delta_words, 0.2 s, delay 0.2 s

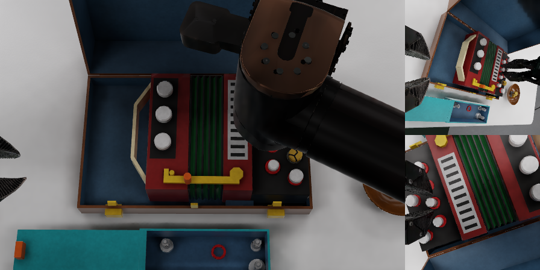R 92 784 323, 0 100 0, 35 0 94, 23. L -241 706 228, 70 68 21, 29 -1 -96, 29. Camera 861, -1 93 36, 100 1 0

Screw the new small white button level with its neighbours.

R up 21 away 1 tipaway 0 open 1 L right 0 tipaway 0 open 1
